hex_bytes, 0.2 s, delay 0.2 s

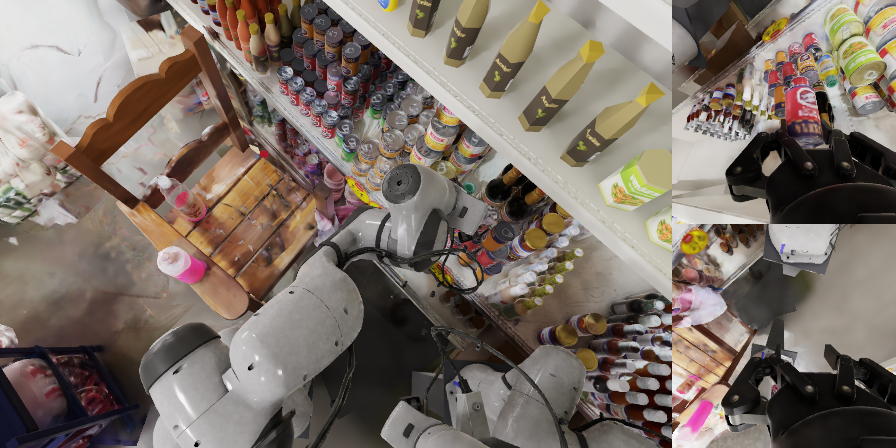R 143 878 -153, -9 100 -1, 13 0 -99, 72. L 311 858 291, 60 79 11, -18 0 98, 56. Camera 1335, 0 95 30, 100 0 0

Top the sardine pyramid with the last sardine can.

80080080080080080031F72E81B8BD8037FB81CD2F
